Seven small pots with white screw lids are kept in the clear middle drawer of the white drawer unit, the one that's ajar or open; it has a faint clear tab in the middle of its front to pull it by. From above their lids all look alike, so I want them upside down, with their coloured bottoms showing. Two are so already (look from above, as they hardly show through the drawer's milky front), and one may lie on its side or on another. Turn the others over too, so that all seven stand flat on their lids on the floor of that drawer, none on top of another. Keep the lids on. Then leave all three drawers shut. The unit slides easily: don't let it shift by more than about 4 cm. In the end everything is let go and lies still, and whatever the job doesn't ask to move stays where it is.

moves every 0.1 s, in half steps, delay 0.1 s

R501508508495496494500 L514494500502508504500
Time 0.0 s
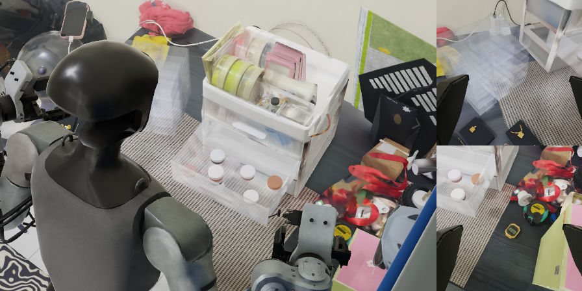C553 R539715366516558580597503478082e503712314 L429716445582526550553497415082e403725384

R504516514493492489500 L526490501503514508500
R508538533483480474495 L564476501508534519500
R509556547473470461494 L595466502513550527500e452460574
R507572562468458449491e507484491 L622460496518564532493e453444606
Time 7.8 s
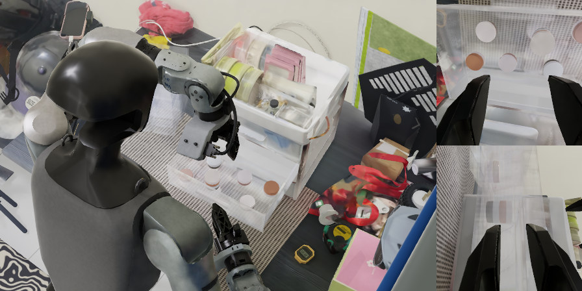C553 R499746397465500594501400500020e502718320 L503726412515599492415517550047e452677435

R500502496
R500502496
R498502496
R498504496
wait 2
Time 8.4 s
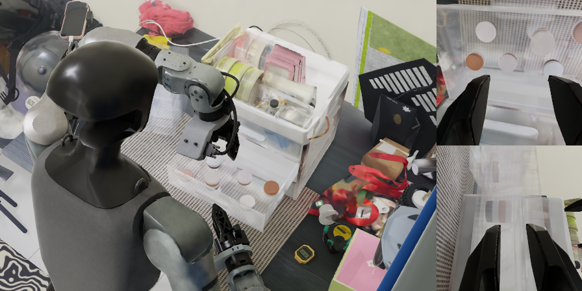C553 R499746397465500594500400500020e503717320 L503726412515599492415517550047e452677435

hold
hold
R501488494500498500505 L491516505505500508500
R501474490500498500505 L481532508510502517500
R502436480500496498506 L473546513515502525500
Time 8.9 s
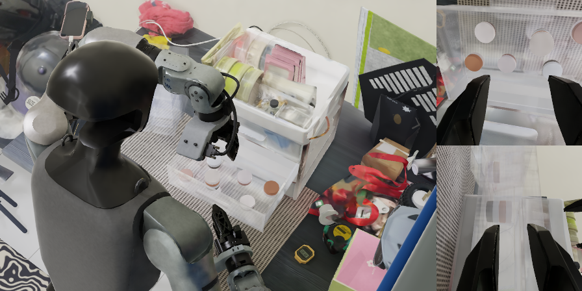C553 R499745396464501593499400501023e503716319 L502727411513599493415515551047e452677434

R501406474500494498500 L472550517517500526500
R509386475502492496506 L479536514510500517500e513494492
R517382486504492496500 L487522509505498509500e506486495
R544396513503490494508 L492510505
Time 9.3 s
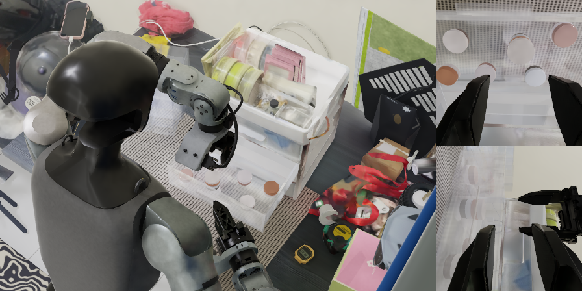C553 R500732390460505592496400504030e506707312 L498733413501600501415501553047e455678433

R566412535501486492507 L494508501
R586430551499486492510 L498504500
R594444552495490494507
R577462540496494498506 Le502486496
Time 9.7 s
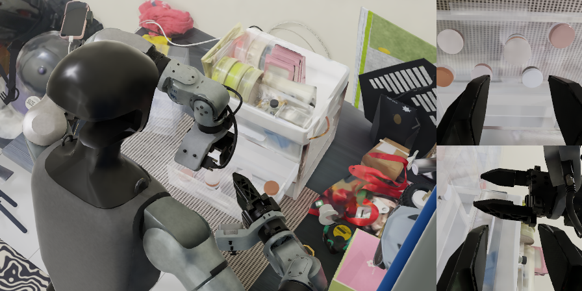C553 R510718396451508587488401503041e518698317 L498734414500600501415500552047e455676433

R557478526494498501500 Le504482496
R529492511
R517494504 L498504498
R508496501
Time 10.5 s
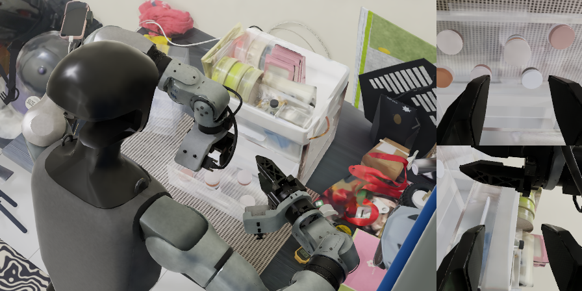C553 R519715400449511585488401506045e525696324 L498734414500600501415499552047e456674432

R504492504
R502494502
R502498502
hold
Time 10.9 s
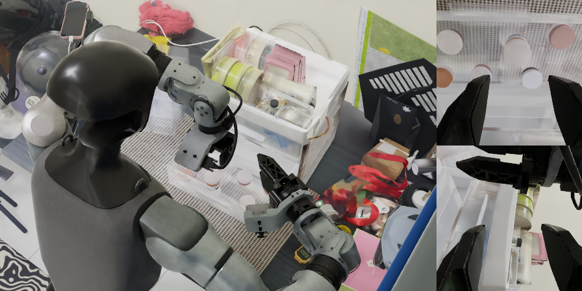C553 R519714400449511586488401506045e525695324 L498734414500600501415499552047e456674432

hold
hold
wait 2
L500516502
L500530502
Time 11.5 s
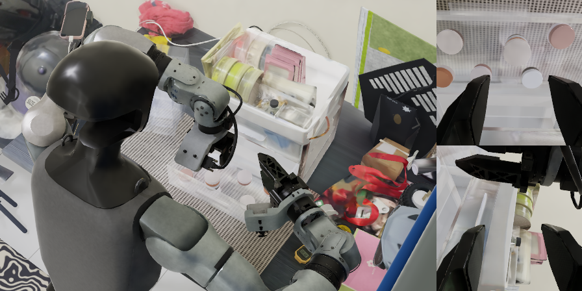C553 R519714401449511586488401505045e525695325 L498734414500600501415499552047e456675432

L500556504
L498574504
L498574504
L499564506
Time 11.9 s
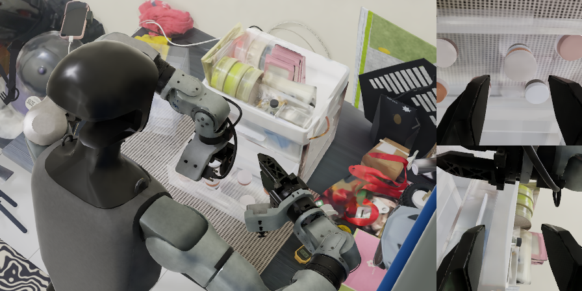C553 R519714401449511586488401505045e525695325 L498743413500600500415500553047e457679432

L499542506
L496528504
L496510502
L496502500
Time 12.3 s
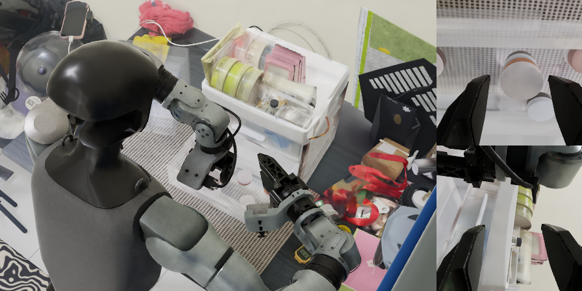C553 R519714401449511586488401505045e525695325 L498749414500600501415500552047e458682432

L496502498
hold
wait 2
L498502500500500500471
L498502500500500500471
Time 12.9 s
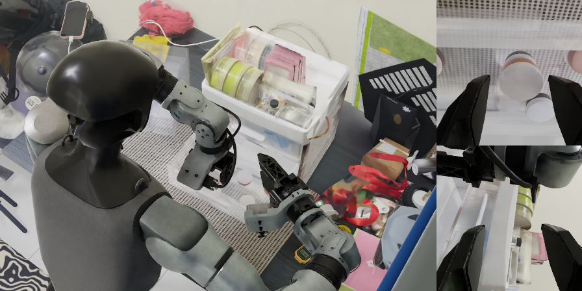C553 R519714401449511586488401505045e525695325 L498749414500600501415500552041e458683432

L498502500498500500483
L498502500498500500490
L500500500500500500490
L500500498500500500490
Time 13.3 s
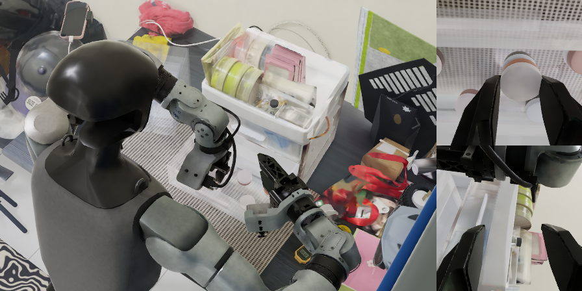C553 R519714401449511586488401505045e525695325 L498749414500600500415500552029e458683432

L500490498
L500480498
L500454498498500498490
L502432500496500496490
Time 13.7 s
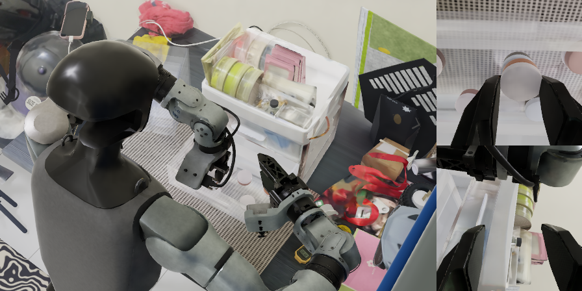C553 R519714401449511586488401505045e525695325 L498748414500600500415500552029e457682432

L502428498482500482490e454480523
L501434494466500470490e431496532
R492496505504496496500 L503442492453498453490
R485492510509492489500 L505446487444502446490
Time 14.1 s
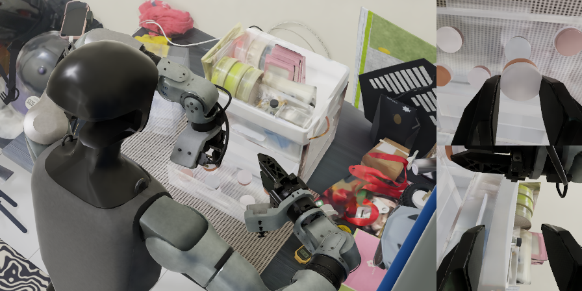C553 R519714401449511585488401505045e526696325 L497737415512599488414516548029e448680436

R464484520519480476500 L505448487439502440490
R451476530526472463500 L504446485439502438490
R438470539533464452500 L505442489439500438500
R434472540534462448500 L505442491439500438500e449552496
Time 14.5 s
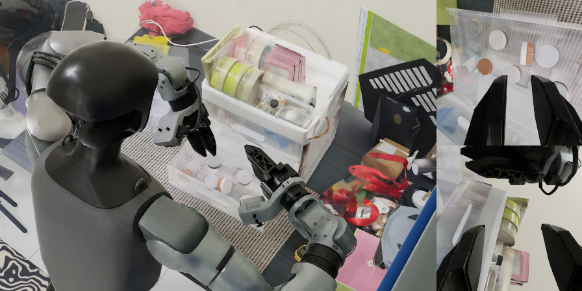C553 R513710405440509580473404490045e526698328 L497729414543579457426558533018e433684439

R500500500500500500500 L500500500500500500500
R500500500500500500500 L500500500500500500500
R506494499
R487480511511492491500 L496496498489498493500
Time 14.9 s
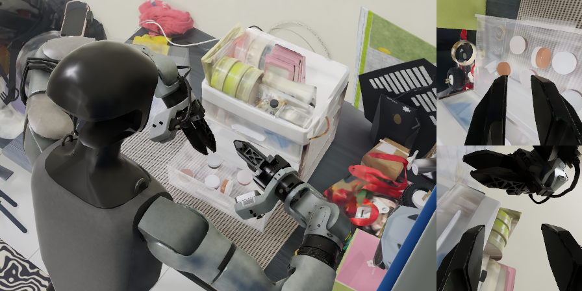C553 R510708407435509576466408482045e527699331 L497727413551569449432569526018e430688439

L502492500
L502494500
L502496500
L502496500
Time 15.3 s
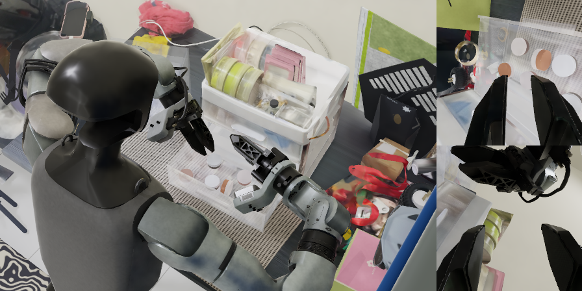C553 R509707408434509575464409479045e528699332 L497727414552567448433571524018e428688439

R502510504492502501500 L499488508499500492500
R505518508482504502500 L494480519501500488500
R514542517458510505500 L487458546505498471514
R519558522440516507500 L481440564507498457514
R521570526424520508500 L477428579508498449519
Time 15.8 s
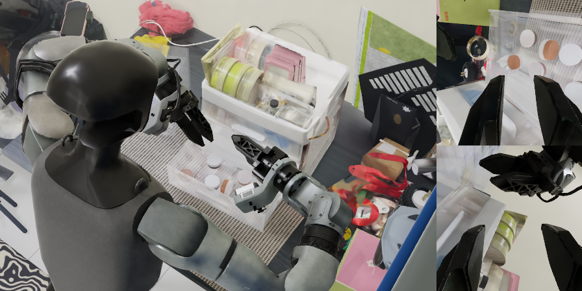C553 R510711410437521575463407494045e529698335 L496722419560561449441578524027e425688439

R519574524419524509500 L475424579510500447512
R514566519415526510500 L479440563508500459511
R511558513413532510500 L483456546507500469505
R503538506413536510500 L491478523504500483500
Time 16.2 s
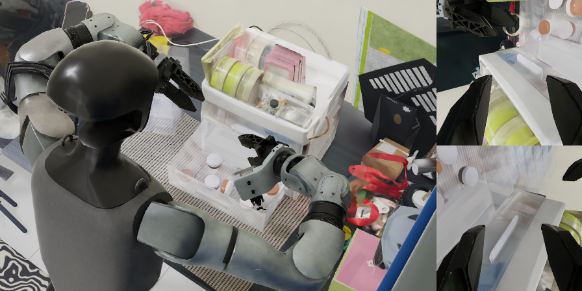C553 R513722415446553565466415541045e533693342 L493710431576544452465590528044e421687438

R494526501415540510500 L495492511501500494500
R483516490418542507500
R480514482420546503500
R479526476421550499500
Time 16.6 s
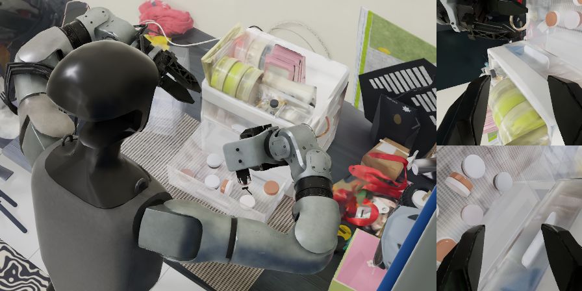C553 R513726415458579544482445581045e534689349 L492708433578541453470591529045e421687438

R481538472423552494500
R487552471431550492500
R493556473438548489500
R502546480456536489500
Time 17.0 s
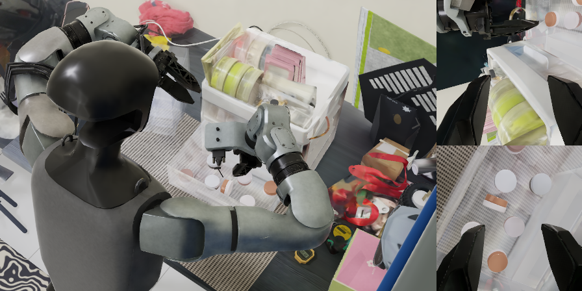C553 R508732411468593517506485599045e533687358 L492709433578541453469591529045e421687438

R507530487473526489500
R509514495487514493500e498486514
R506504501496506496500e499484508
hold
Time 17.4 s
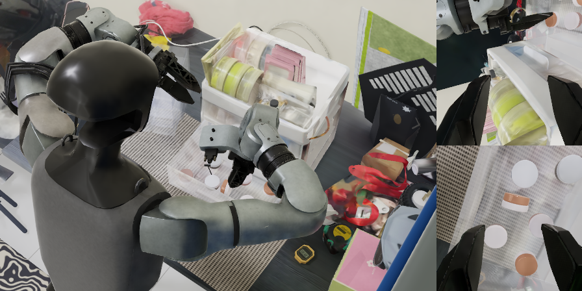C553 R508737409475597505520500598045e532688363 L492709433578541453469591528045e421687438

hold
R500496504
R500496504
R500496504
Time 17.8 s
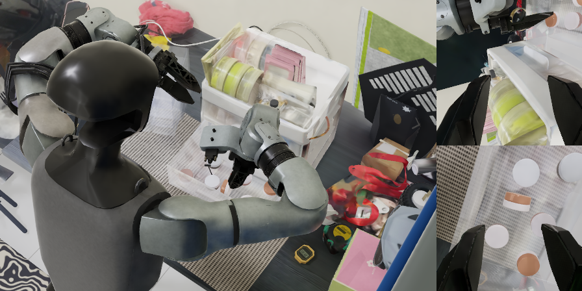C553 R508737409474597504520501598045e532687363 L492709433578541453469591528045e421687438

R500498504
hold
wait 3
R498516502
R494530505
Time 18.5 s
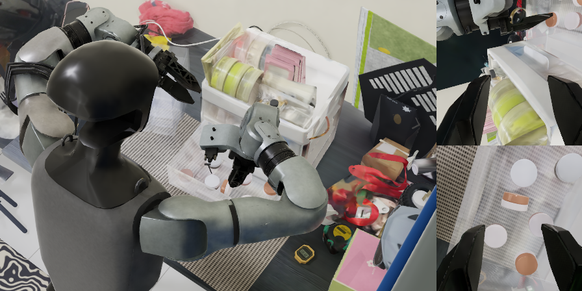C553 R508737409474597505520501598045e532687364 L492708433578541453469591528045e421687438

R489554507
R487568509
R489568507
R492560505
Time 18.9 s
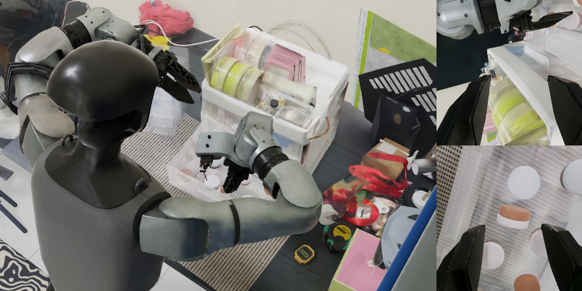C553 R506746411474596505520501598045e531692366 L492708433578541453469591528045e421687438

R496540502
R498526500
R502508500
R500500498
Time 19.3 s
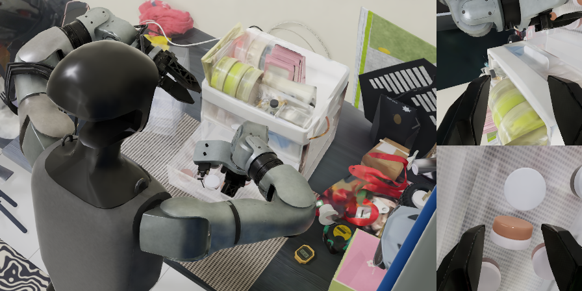C553 R505752412474597505521500598045e529695367 L492708433578541453469591528045e421687438

hold
hold
hold
hold
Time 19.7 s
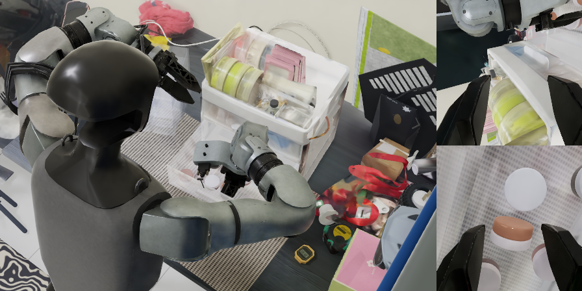C553 R505752411475597505520500598045e529695367 L492708433578541453469591528045e421687438

R500498500500500500472
R500498500500500500472
R500498500500500500483
R500500500500500502489
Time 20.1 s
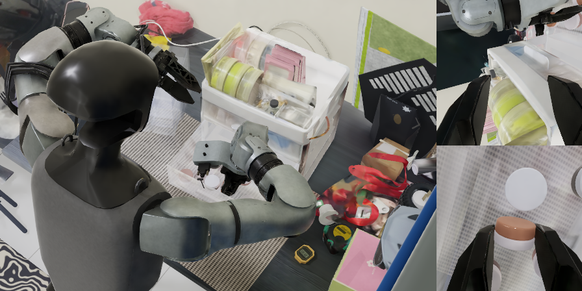C553 R505752411475597505520500598029e529695367 L492708433578541453469591528046e421687438

R500500500500500500489
R500500500500500500489
R502494500
R502486502
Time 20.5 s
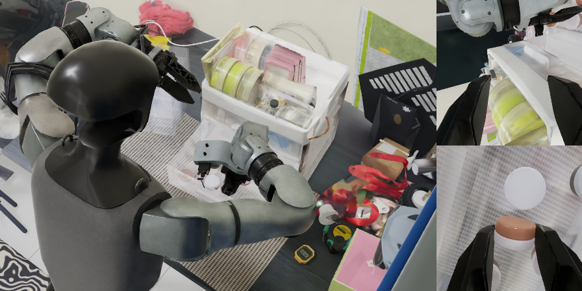C553 R505751411475597505520500598029e529695367 L492708433578541453469591528046e421687438

R506464501
R510446499500500504490
R500426500504508514490
R487416506509514525490
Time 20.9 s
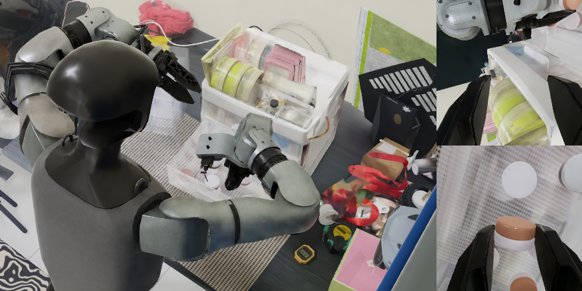C553 R507745412474597506521500598029e531692366 L492708433578541453469591528046e421687438

R462404516515526541490 L499502490498504504500
R448396524520534552490 L498502482495510509500
R441396527522538556490 L497504458488520519500
R445398526522538556490 L495510440481528528500
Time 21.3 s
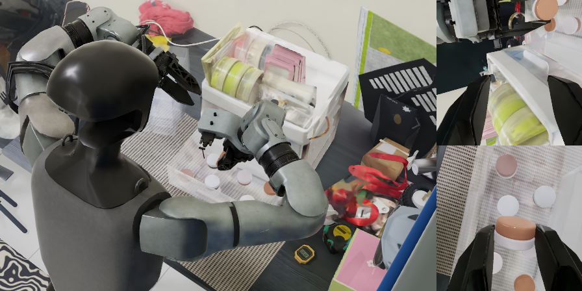C553 R501729414455587519536498593029e532689362 L492708431575543449468590529046e422687438

R456420521517528542490 L492510445481526528500
R470440515511520531490 L491512457485520524500
R485468508506510517490 L494508479491510513500
R492488503503506510490 L497506490495504507500
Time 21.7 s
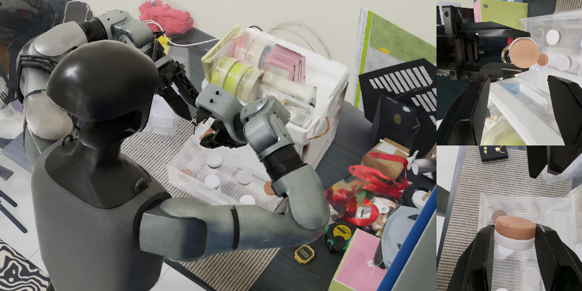C553 R495716418441573535551500586029e533690361 L491709422560548436459587527046e427684439

L498504498
hold
hold
hold
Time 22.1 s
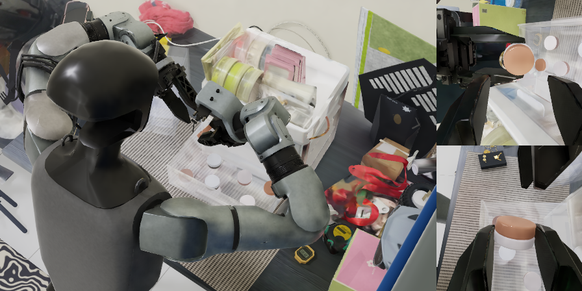C553 R494715418440571537552500585029e533690360 L491710421558548435458587526046e428684439

L507506489
L516512478
L525520467
L530528462
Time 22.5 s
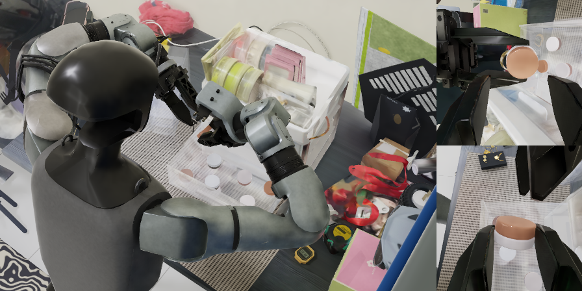C553 R494715418439570537552500585029e533690360 L492711419559548434458587526046e428684439

L523524471
L516518480
L506510495
L500506502
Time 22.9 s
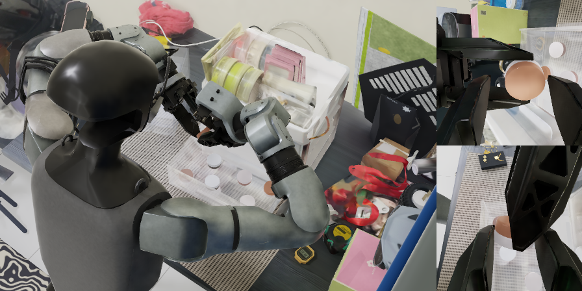C553 R494715418439570537552501585029e533690360 L496714415558548435458587526046e429686439

L498504504
L498504502
L498504500
L498504500
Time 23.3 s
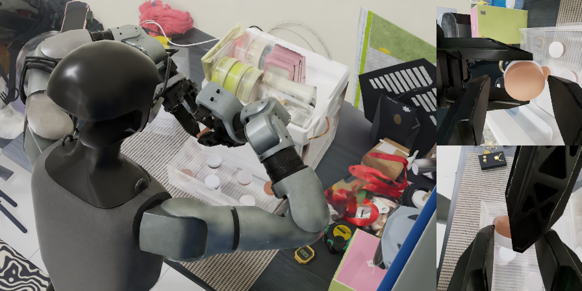C553 R494715418439570537552501585029e533690360 L496714415558548435458587526046e429686439

L498504500500500502473
L500504500500500502472
L500502500500500500483
L502500500500500500491
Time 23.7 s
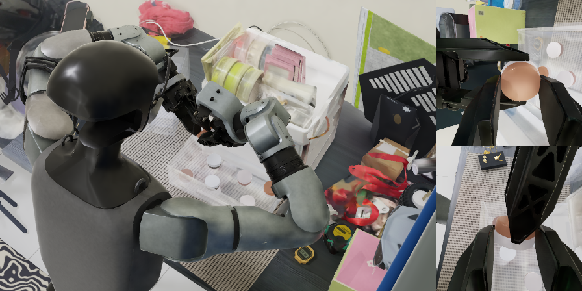C553 R494715418439570537552501585029e533690360 L496714415558549435457586526028e429686439

L502498500500500500491
L500498500500500500491
R500500500500498500515 L500498500
R502498500500498500515
R508492495500500500511
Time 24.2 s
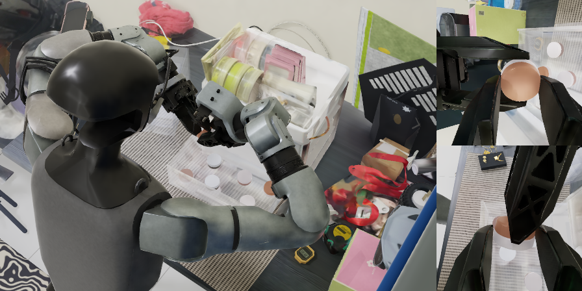C553 R494715418439570537552501585037e533690360 L496714415558548435457587526028e429687439

R511488493
R528474485506502501500 L504504498505500506490
R542462477513504505500 L508510495509500513490
R565460469533512510500 L515520488520500532490
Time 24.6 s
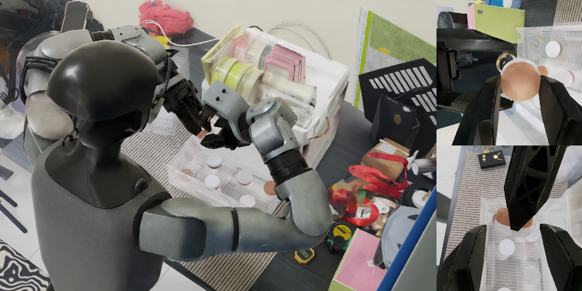C553 R498713416440570539554500584043e533690356 L496715415557551436455585527028e430686439

R573460468550518517500 L520530482527500547490
R583458467566522519500 L524540479535498561490
R586444474578524517500 L524548481538496566490e577478489
R592440476580526515500 L522556483540496568490e592490480
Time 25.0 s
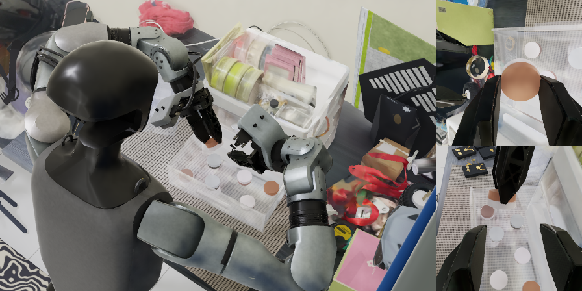C553 R511712409439551561566489575043e531694337 L500720412539575446436564542028e439680438

R592440476580526513500e453574455 L525558487540494568490
R572454478559520508500e464564482 L527566493541494562490
R554474480541516504500 L526582499541492562490
R527488485518508498500 L519570508533492547490
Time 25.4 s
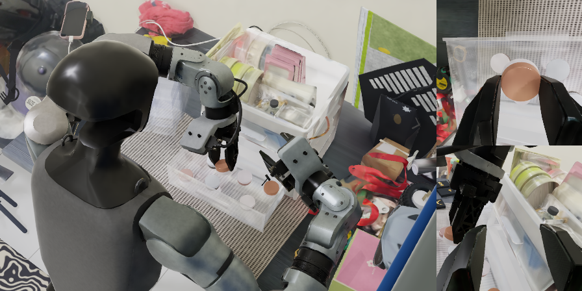C553 R525704405447514584578470555043e523704328 L504732406504594466419523554028e457680432

R511496493506504499500 L515552512524492532490
R502498496 L504528520514492517490
L501514512507496507490
L497504512
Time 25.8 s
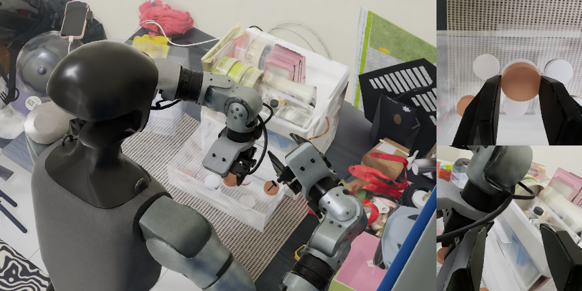C553 R528703404450510586580467551043e522706328 L507740406488597477415502553028e468685423

L497504506
L498504504
L498502504
L498502504
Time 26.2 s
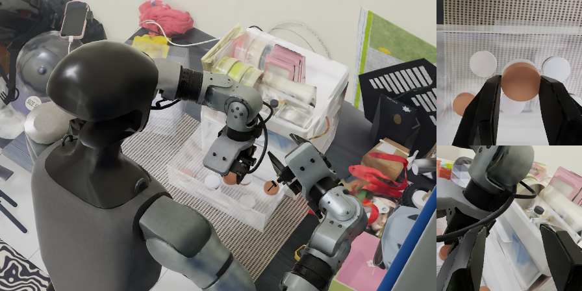C553 R528703404450511586580467551043e522706327 L507740407487597478415501552028e468685423

hold
hold
hold
hold
hold
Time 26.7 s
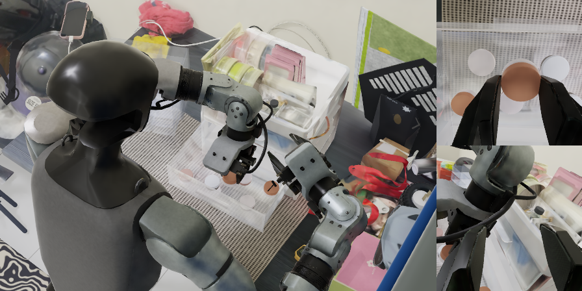C553 R527703404449510586580467551043e522706327 L507740407487597478415500552028e468685423

hold
L495512494
L491522491
L488542485
L490554483
L492554485
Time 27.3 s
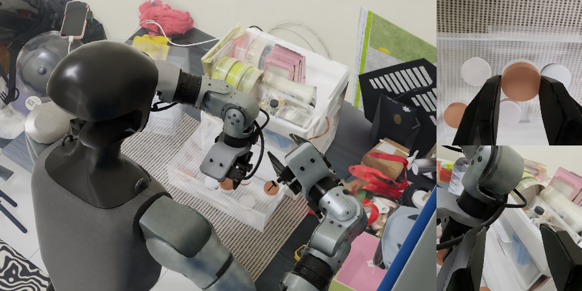C553 R527703404449510586580467551043e522706327 L505745406487597478415500552028e467687424

L495548489
L497530492
L500518496
L504504500
